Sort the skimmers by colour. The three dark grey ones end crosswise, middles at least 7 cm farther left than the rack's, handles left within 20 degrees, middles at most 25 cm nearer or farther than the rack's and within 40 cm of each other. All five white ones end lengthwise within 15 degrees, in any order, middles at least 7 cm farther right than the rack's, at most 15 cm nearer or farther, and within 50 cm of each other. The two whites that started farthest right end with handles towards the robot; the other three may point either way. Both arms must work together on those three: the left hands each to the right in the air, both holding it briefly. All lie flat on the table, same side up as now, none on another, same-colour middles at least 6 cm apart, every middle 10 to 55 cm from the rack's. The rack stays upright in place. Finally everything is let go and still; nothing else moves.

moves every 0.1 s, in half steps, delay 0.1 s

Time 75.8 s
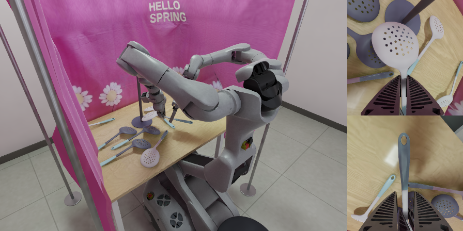C534 R497700527467594504479496402043e599611549 L486698531515592535526462589013e472559439

R500500500500500500460
R500500500500500500477
R500500500500500500486
R500500500500500500486
R500500500500500500486
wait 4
L500500500500500500532
L500500500500500500532
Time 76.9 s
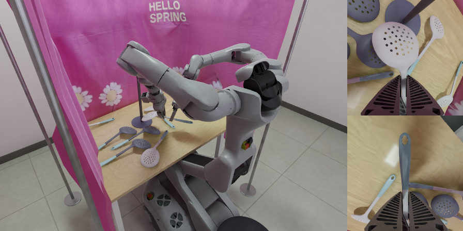C534 R497700527467594504479496402015e599611549 L486698531515592535526462589016e472559439

L500500500500500500525
L500500500500500500505
hold
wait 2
L495478490500498497500
L490454478498494496500
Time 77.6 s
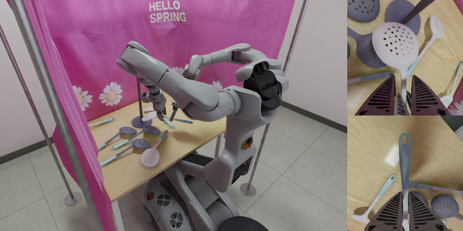C534 R497700527467594504479496402015e599611549 L486697531515592535526462589043e472559438

L481446463495482493500
L478446455495474490500
R512504520501506498490 L477466459493470489500
R523510544504514498490 L480486468492468488500
R528514563505520497490 L484504473492470491500
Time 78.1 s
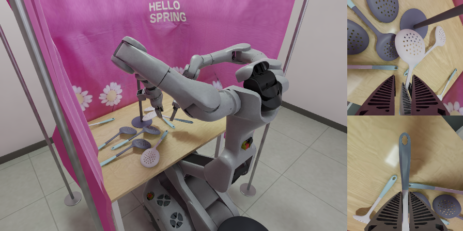C534 R498700530467594506476498403015e600611550 L483686523517593534505465593043e471552428

R528516566503522497490 L488510477494474492500
R523516562503520497490 L490510481494478492500
R521514565501520498490 L490512484494478492500
R518514568501522498490 L491516479494478492500
R517514567501522498490 L493518478494478495500e488512487
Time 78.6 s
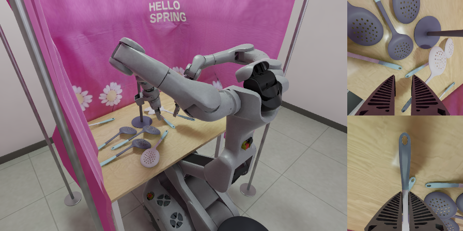C534 R504703546470595514460501408015e605612550 L480688518517593532482470594043e469552425

R515512565500522500490 L493518478494478495500
R516512571500522500490 L495518478494476492500
R514512567500522500490 L494518479495478493500
R512514566500522500490 L493518478494478495500
R515516568500522500490 L494520474493476496500
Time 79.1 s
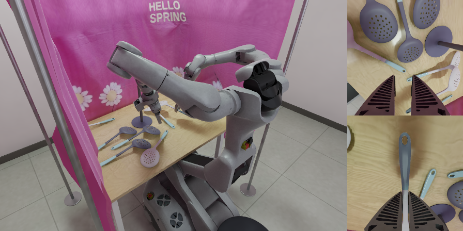C534 R506705563473594520444501417015e608613550 L479691514516594531462476590043e467554422

R515516565500522500490e505518497 L494520474493478496500
R512522563500520503490e503522497 L495518472495478496500
R511526562500520503490 L495518472495476496500
R512524557502518501490 L495516472494478498500
R506516536502512501490 L493510484497486500500
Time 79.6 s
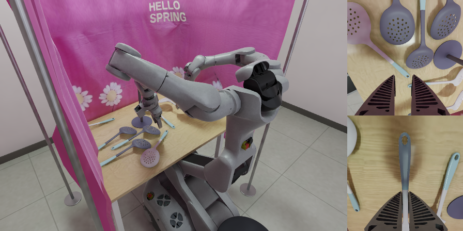C534 R509710579476594525430501429015e608616549 L478696507513595529444483581043e466555421

R503522521500506500490 L496508486498490499500
R503528518500506500490 L498508487498488499500
R504530517 L496510486497488500500
R505526512500504500490 L496508486497492500500
R505522510 L498506490498494499500
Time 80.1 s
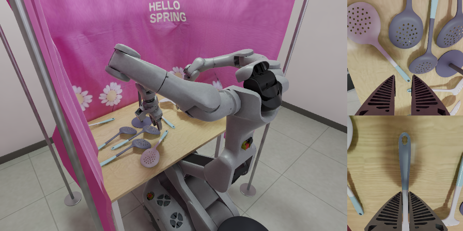C534 R510715585477593527426501433015e607619549 L478698504510595529436484575043e466555419

R504518508 L499504492498494499500
R505514507500502500490 L498504493
R505514507 L498504493500496500500
R505514507500502500490 L497504495500494500500
R505514507 L498506493
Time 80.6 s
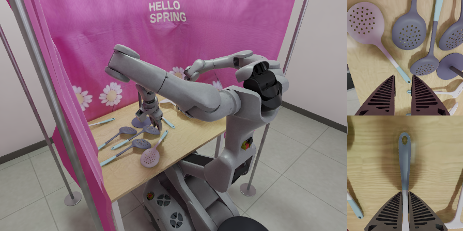C534 R510718586477593527425500434015e607620548 L478698503510595528433485573043e466555419

R503512505501502498490 L498506493497496500500
R505508504 L500504494
R503506503 Le494506495
R504504501 L497502500e494506492
R504504501 L495504496
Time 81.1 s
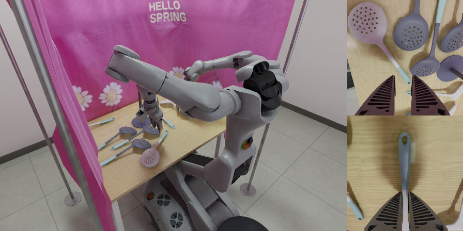C534 R510719587477593528424500435015e607621548 L478698502509596528431486571043e465556419

R504504501 L497502497
R504504501
R503502503
hold
hold
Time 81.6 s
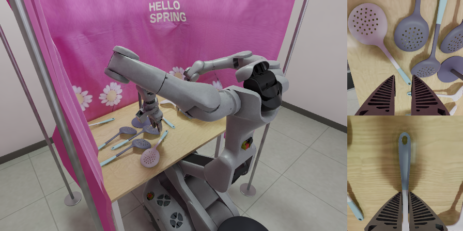C534 R510720587477593528424501435015e607621548 L477699502509596527431486571043e465556418

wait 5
R501500498500500500530
R501500498500500500530
R498500499500500500525
R498500499499500502505
hold
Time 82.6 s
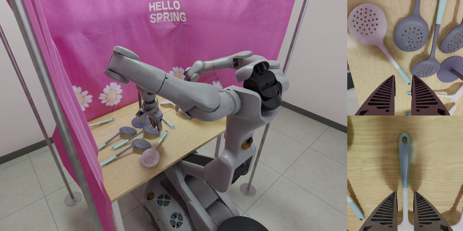C534 R510720587477593528424501435043e607621548 L477699502509596527431486571043e465556418

hold
hold
R503474497
R506448492498500499500
R528434513498496490500
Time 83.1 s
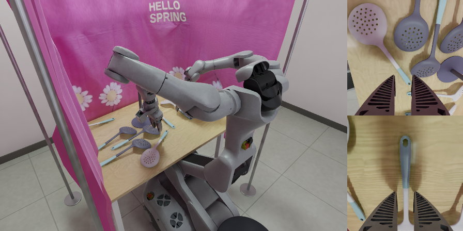C534 R512718587478594527424501435043e607620548 L477699502509596527431486571043e465556418

R548436533497490485500
R555468547496492483500
R555504544493496484500
R553520543494496482500
R558510536494500482500
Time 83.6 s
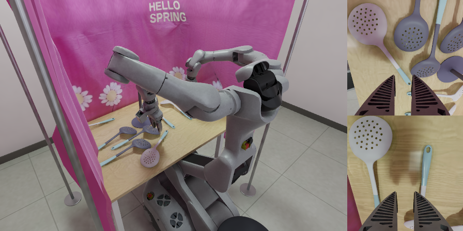C534 R524711595490597522428508431043e604614549 L477699502509596527431486571043e465556418

R559496529493506484500
R555492525493506486500
R535492517495504490500
R531490513496504492500
R528490511495506493500
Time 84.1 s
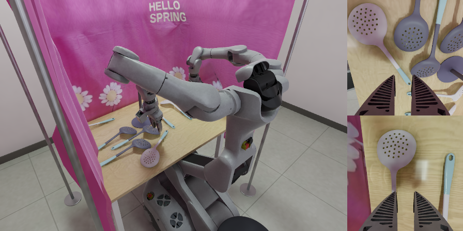C534 R538712601503598518427514433043e596613549 L477699502509596527431486571043e465556418

R525490508497506495500
R520490504498504496500
R517492504498504496500
R512494505
R507494504e492480501
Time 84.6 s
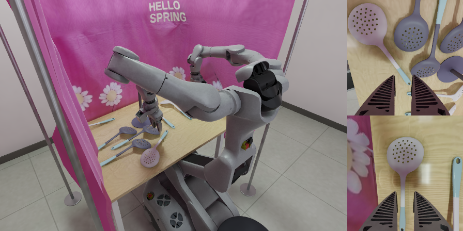C534 R544710603508598515426516435043e593612548 L477699502509596527431486571043e465556418

R509494502498502499500e493478502
R498486506e486482498
R499488504498502499500
R506492502e484490497
R503496503
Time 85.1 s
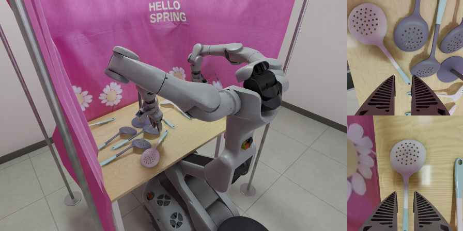C534 R546710603511598514425517436043e592610548 L477699502509596527431486571043e465556418

R495494503
R494496500
R497496503
R497496503
R499496502
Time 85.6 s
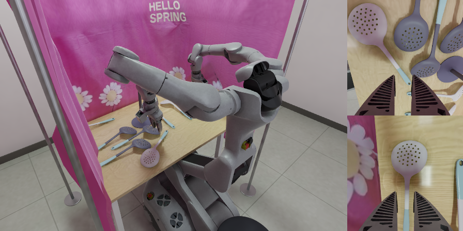C534 R546709604511598514425517436043e591609548 L477699502509596527431486571043e465556418

hold
hold
hold
hold
R500518500
R500532500
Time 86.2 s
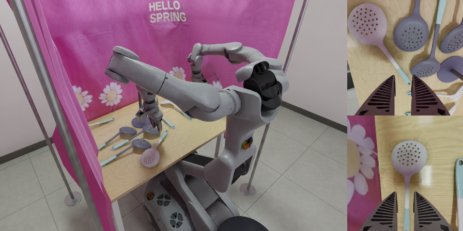C534 R546709604510599514425517436043e592609548 L477699502509596527431486571043e465556418

R503536500
R503530500
R503526500
R500520500e488502495
R500516500e487498497
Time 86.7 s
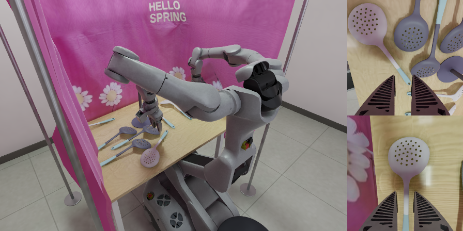C534 R547716604511598514425517436043e591612547 L477699502509596527431486571043e465556418

R496508502
R496508502500502500500e485500496
R499512502e485500496
R493508502
R494506500
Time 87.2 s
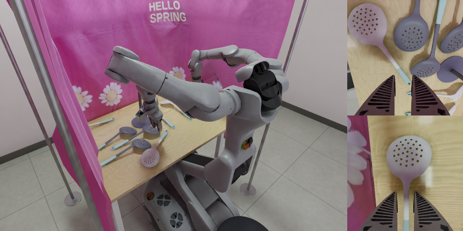C534 R547720604511598513425517437043e590612547 L477699502509596527431486571043e465556418

R499504502
hold
R503502500
R504502501
R503502500
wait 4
R501502498500500500460
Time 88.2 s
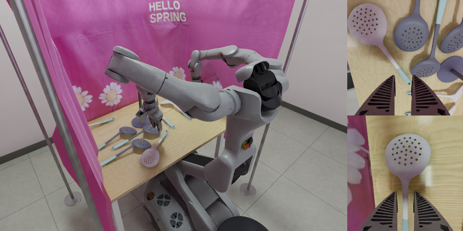C534 R547720604511598513424517437043e589612547 L477699502509596527431486571043e465556418

R500502500500500500460
R498500499500500500477
R498500499500500500487
R498500499500500500487
R498500499500500500487
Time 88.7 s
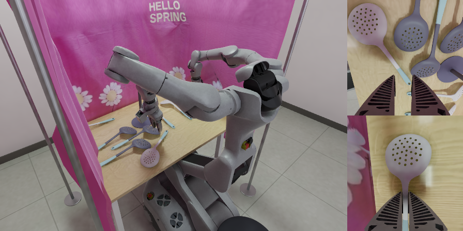C534 R547720604511598514425518437014e590612547 L477699502509596527431486571043e465556418

R498474499
R500450500
R500438503
R500442503
R500464503
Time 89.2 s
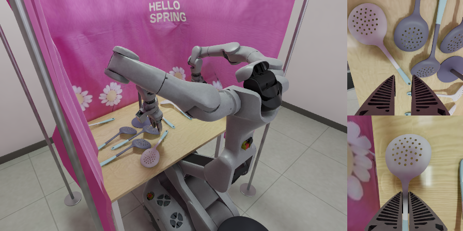C534 R547712604511598513424517437014e591608548 L477699502509596527431486571043e465556418

R500484503
R500496500
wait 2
R495498493497508500490
R490496487497518500490
R486500480497528503490e503502500
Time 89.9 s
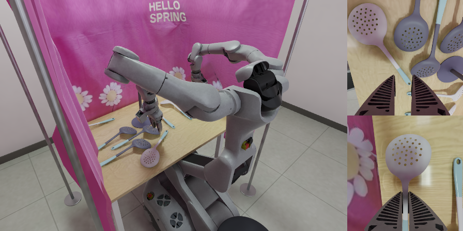C534 R546709603511599512422516440014e591606548 L477699502509596527431486571043e465556418

R483500477497536503490e513498503
R480498478497540503490
R476496479497538503490
R478496476497538503490
R481498476497540500490
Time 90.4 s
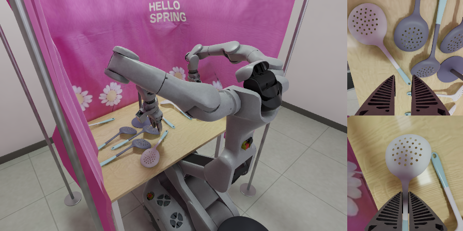C534 R541708595511599504406512467014e592607548 L477699502509596527431486571043e465556418

R481496476497540500490
R481498476497540500490
R481496479497540500490
R481496482497542500490e497472500
R483496483499540502490e497466500
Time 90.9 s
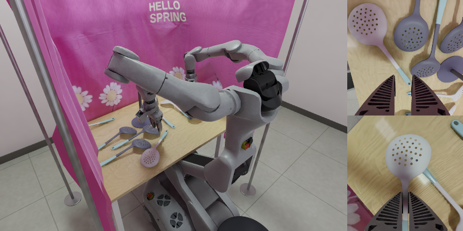C534 R537709588512599496401512502014e594605549 L477699502509596527431486571043e465556418

R478488492503538500490
R484492491500540500490
R491496489500540500490
R492496491501540498490
R494496495501540498490
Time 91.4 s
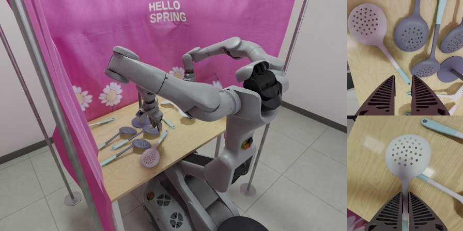C534 R533708585510599492408512537014e594600549 L477699502509596527431486571043e465556418

R494496498501540498490e496478499
R494496498500540500490e496476499
R490492502503538500490
R494494500503540500490
R499496502501540498490
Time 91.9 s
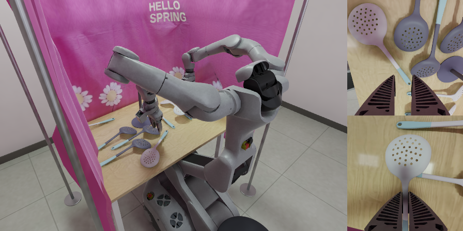C534 R532707583507599489427513567014e593596549 L477699502509596527431486571043e465556418

R500496503501540498490
R497496503503540500490
R496496502501540498490
R497494503500540500490
R499496507502540501490
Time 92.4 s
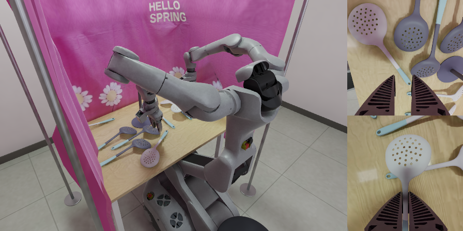C534 R532706584504599487455513588014e593595549 L477699502509596527431486571043e465556418

R503498505500542500490
R503498505501540498490
R504500508501540498490
R505500507498540499490
R506500508498542499490 L502506488500494497500
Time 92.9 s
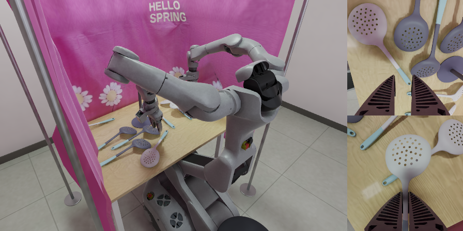C534 R533706585500599487489513599014e593596549 L477699502509596527431486571043e465556418

R506502508498542499490 L504512477498490496500
R508504506498540499490 L507518464495482496500
R508506506498540499490 L507518458493478496500
R508506506498540499490 L504518459491478498500
R509508508497540497490 L501518462493478499500
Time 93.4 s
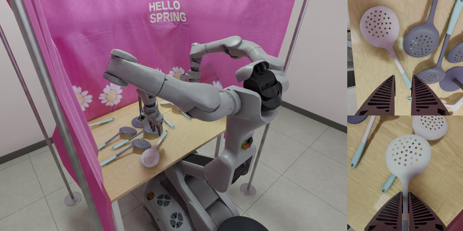C534 R533706586495599487525514596014e592600548 L478702495508596526422490562043e463558416

R510512506497542497490 L501518464494476500500
R507516504497542497490 L502516467496476502500
R513524503496540499490 L499514470495478503500
R512530505496540499490e491526495 L498514475496478505500
R513534503495530496490e490522494 L498510480497484503500e493512496
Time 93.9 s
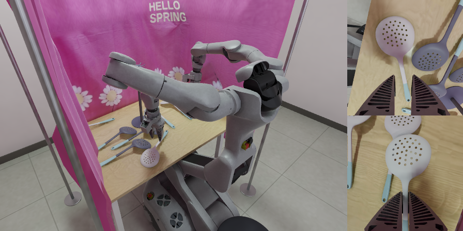C534 R534709588490599486557517580014e590606548 L477706488501597523411491544043e462559414

R509530508498516496490 L503506487499492502500
R497524500500510500490 L502506491499492502500
R500522500500508500490 L504504493499494502500
R502518501499506502490 L502502494
R500516500499504502490 L502502494499498502500
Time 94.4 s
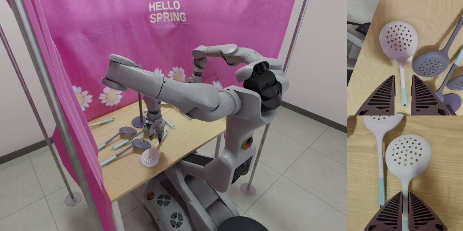C534 R536716589490599486568517572014e588611547 L476707485497598522408489537043e461561414

R498512499500504500490 L502502494499496502500
R499510502500506500490 L502502494
R499510502 L504502495500498500500
R500512500498504499490e491498498 L502502494500496500500
R498508499e493494499 L504502495
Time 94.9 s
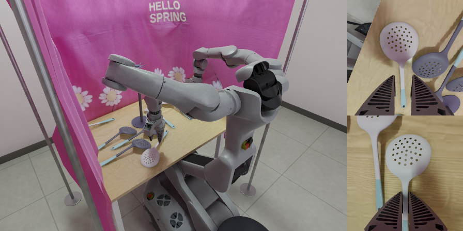C534 R537719588490598486571517568014e588613546 L476707485495598521407488534043e461561414

R485492508 L503502497
R490494502 L504502498
L504502498
L503502497
hold
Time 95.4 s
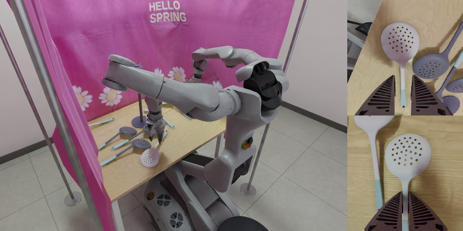C534 R536719589490598486571517568014e587612546 L476708484496598521407488534043e461561414

hold
hold
hold
R500500500499500502531 L500518500
R500500500499500502531 L499532502
R505502504501500498525 L496534502
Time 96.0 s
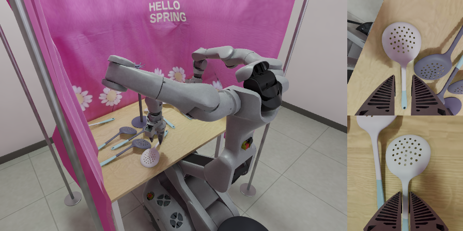C534 R535719588489598485571518568029e587612546 L477710484496598521406489533043e461562415

R503502503501500498504 L493528502
Re507488504 L493524502
Re507488504 L492518504
R490494502 L493514505
L493512505
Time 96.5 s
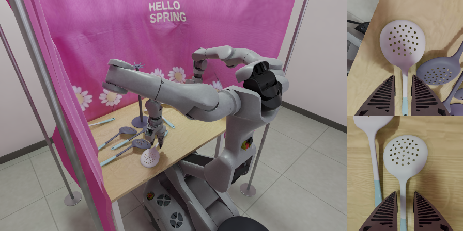C534 R535719589490598486571517568043e587611546 L477716484496598521406489533043e460566418

R506502500 L492512504
R504502498 L492510504
L493510502
L493508505
Re506488502 L493506505
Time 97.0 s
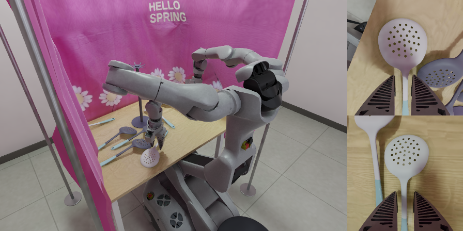C534 R536719589490598486571517568043e587610546 L477718484496598521406490533043e459567419

Re506488502 L493502505
R494496500 L493500505
L493498505
L493498505
L495498503
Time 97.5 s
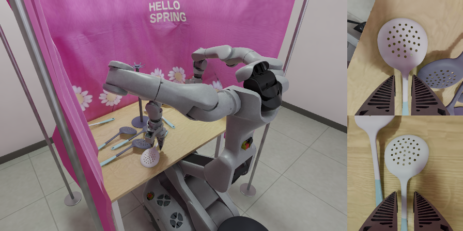C534 R536719589490598486571517568043e587609546 L476719484496598521406489533043e459568420

L496500502
hold
hold
hold
hold
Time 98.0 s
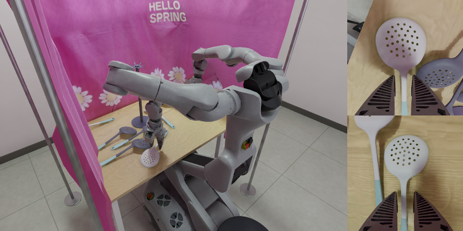C534 R536719589490598486571517568043e587608546 L476719484496598521406489533043e459568420

R500470503 L500500500500500500460
R502442504 L500500500498500499460
R506432508 L500500500498500499477
R508460506 L501500498500500500486
R508448506 L501454498500500500486
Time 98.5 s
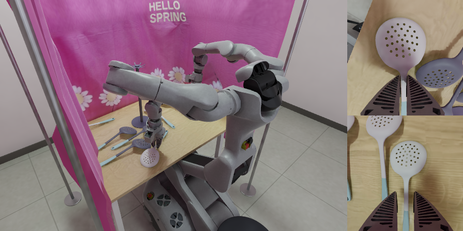C534 R535710589489598486571518568043e588603547 L475719485496598521406489533015e459567419

R510422506 L503408500500500500486
R508442509 L502428504
R505478504 L499472504
R506498502e504490501 L505496497
R504498501 L507500495
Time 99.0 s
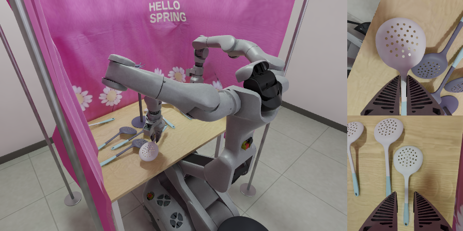C534 R537699590490598486571517568043e588597547 L475707485495598521407488533015e461561414

R496496502 L507500495
L505500497
L504500498
hold
hold
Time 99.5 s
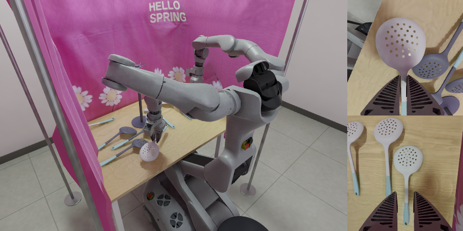C534 R536699590490598486571517568043e588596547 L475707484496598521406489533015e461561414

hold
hold
hold
R489496488500496503500 L504494517500508500490
R480492475500490506500 L507490532501518498490
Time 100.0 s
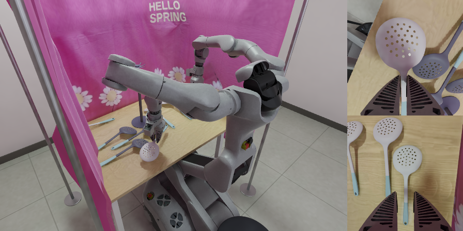C534 R537699590490599486571517569043e589595547 L476707485496598521407489534015e462560415

R463484458501480508500 L505488549503530500490
R453478447502476510500 L509486557501534498490
R466482466502484507500 L504492538500520500490
R469482466502486507500e508456494 L504492538503522500490
R462482452504480508500e512448492 L510488550503532500490
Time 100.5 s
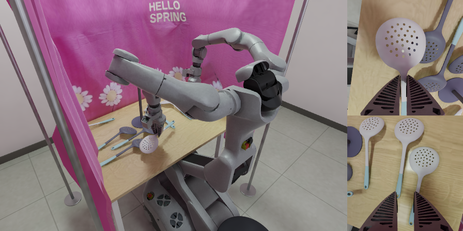C534 R530696581487598486559519578043e593586548 L479704495503598522416490554015e464559421

R467482464502484507500 L506490539503522500490
R471482463504484508500 L507492535503522500490e503504515
R465482449505478510500 L511490546503532500490
R470484461504486508500 L507494535501522498490
R474484462505486510500 L508494533501522498490
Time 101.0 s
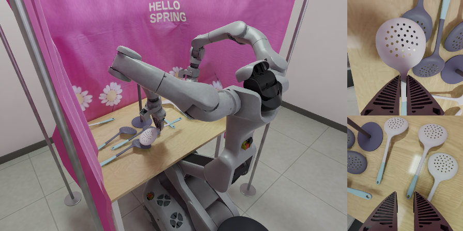C534 R522693570483598486545520587043e597577546 L481701505509597522431490572015e466558426

R469480447507480511500 L511492543503532500490
R473482461504486508500 L508494533503522500490
R477484462506486508500 L510494532503522500490
R474484447511482512500 L510492540503532500490
R478484458507486511500 L508494531501524498490
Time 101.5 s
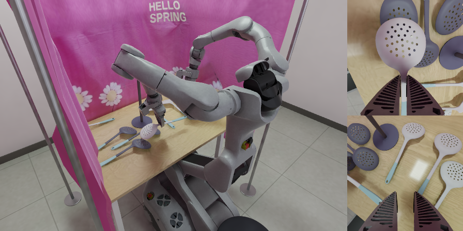C534 R517690560478597489532518593043e601571545 L484699513514597521448490585015e468559432

R479482456507488511500 L509496529501524498490
R477480444512484513500 L510494537504532498490
R476476427513482516500 L515492544504538498490e503524531
R477476425514484517500e548496499 L513496540503538497490
R477480428514484517500e544502501 L513498537501538496490
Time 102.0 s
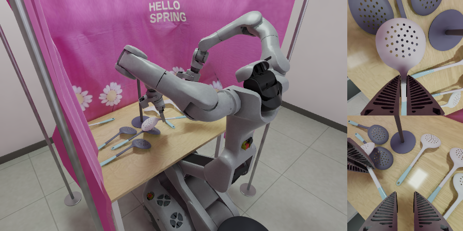C534 R512686546469595495518511598043e609566544 L487696522521596518473488596015e470562438

R480486428514484517500 L514500536503538497490
R473498433515484516500 L514500536504538495490
R471508439514486514500 L514500530501534496490
R480510459509490508500 L509504518501522498490e524514539
R484522479 L503506505500510500490e523496525
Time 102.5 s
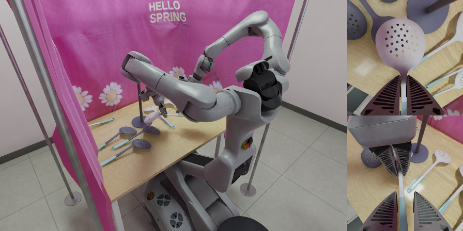C534 R507685532458591502505500600043e614567544 L490695530529595511502487599015e472570447

R482530493e480526512 L500498506
R483532496e482530511 L500496506
R487528497
R488522498 Le516488509
R488516498 Le519486511
